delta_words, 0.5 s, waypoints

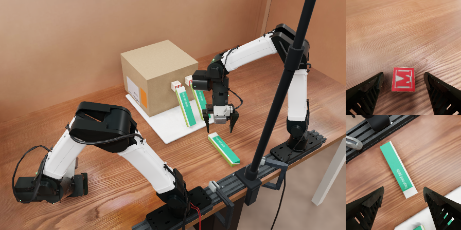R 168 776 819, 1 90 -43, -100 2 3, 80. L -330 827 618, -2 71 70, 100 -3 6, 70. Camera 844, 0 65 76, 100 1 0

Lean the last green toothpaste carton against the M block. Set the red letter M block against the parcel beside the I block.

R left 3 down 25 near 6 tipaway 0 close 1 L left 1 up 1 near 1 tipaway 11 tipleft 1 close 1
